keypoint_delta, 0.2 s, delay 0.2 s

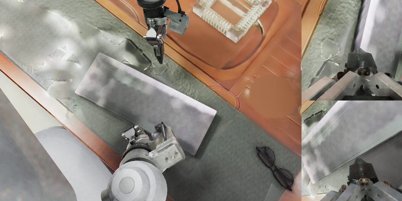R -27 876 208, -2 83 56, 53 48 -70, 0. L 27 878 388, 13 88 -46, -25 -42 -87, 0. Camera 969, 0 95 31, 100 0 0

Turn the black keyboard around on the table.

R492513505486503495485504494 L519514500476497493477499491
